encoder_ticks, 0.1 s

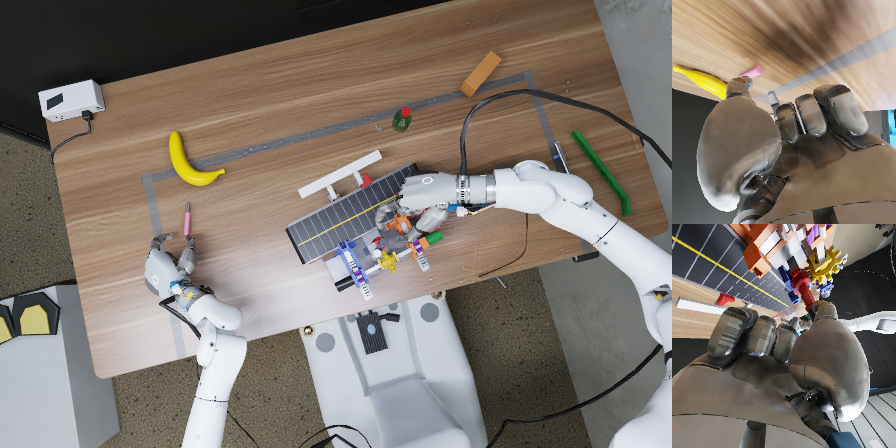R joints -13 -61 -60 -94 16 32 31, 453 -38 198, -39 53 -75, -82 -57 3, 33, tips -63 -143 230, -61 -185 230, -28 -145 132, -7 -147 129, 13 -153 122. L joints 51 53 25 -103 -26 51 42, 588 433 41, 46 -18 -87, 32 95 -3, 33, tips -68 146 218, -68 189 220, -33 152 123, -12 154 120, 8 159 113. Camera 404 98 1133, 10 -3 -99, -28 -96 0
1897,1359,1367,980,2228,2409,2398,33,-63,-143,230,-61,-185,230,-28,-145,132,-7,-147,129,13,-153,122,2625,2651,2336,881,1754,2628,2522,33,-68,146,218,-68,189,220,-33,152,123,-12,154,120,8,159,113

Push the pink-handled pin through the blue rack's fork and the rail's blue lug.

1897,1359,1367,980,2228,2409,2398,36,-63,-143,230,-61,-184,230,-28,-145,132,-7,-147,129,13,-153,122,2609,2635,2359,904,1775,2618,2532,35,-68,146,218,-68,188,220,-33,152,123,-12,154,120,8,159,113
